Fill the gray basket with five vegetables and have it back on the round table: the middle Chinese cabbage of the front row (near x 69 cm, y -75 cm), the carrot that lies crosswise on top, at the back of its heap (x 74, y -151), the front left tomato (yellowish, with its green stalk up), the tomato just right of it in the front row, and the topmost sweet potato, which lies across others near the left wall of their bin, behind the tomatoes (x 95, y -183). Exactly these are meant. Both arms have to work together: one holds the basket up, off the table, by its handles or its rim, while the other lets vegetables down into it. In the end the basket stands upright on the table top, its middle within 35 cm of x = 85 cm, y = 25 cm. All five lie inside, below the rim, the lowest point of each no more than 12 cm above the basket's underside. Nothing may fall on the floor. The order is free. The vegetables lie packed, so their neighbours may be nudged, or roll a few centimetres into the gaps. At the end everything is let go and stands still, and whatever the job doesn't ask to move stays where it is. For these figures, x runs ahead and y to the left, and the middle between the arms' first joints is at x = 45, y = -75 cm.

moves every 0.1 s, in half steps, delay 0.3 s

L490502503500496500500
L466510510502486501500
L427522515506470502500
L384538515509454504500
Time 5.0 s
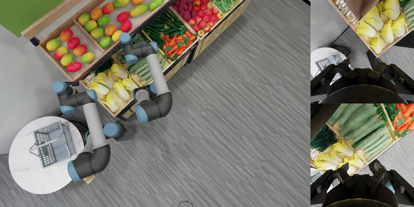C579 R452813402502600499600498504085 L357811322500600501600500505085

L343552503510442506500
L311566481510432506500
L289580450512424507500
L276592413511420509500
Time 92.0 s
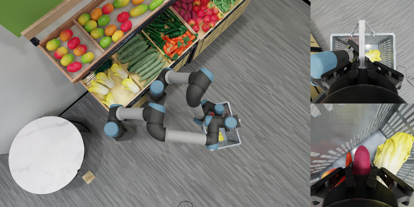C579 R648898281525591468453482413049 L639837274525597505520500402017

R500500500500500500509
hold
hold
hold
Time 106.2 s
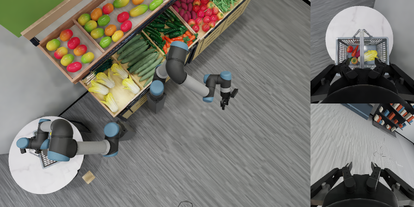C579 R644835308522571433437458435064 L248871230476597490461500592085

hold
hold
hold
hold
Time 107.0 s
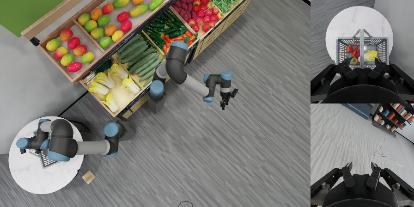C579 R644835308522571433437458435064 L248871230476597490461500592085

hold
hold
hold
hold
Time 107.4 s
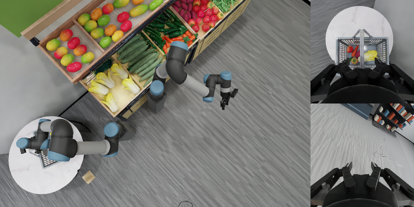C579 R644835308522571433437458435064 L248871230476597490461500592085

done
